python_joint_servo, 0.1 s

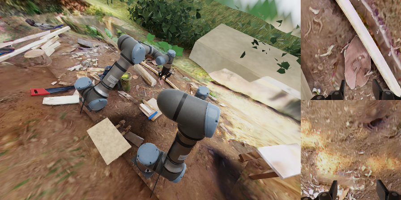R joints -72 -110 -124 -36 90 102, 491 -312 178, -1 0 -100, -100 -9 1, 66. L joints -93 -149 -73 -62 89 -59, 675 158 28, -25 0 -97, 80 -57 -21, 47. Camera -111 -463 1264, 36 37 -86, 72 -70 0
right.servo_j([-1.265, -1.915, -2.169, -0.633, 1.574, 1.783])
right.gripper.move(0.066)
left.servo_j([-1.625, -2.606, -1.282, -1.074, 1.560, -1.025])
left.gripper.move(0.047)

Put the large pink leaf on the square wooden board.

left.servo_j([-1.614, -2.639, -1.260, -1.067, 1.574, -1.038])
left.gripper.move(0.015)
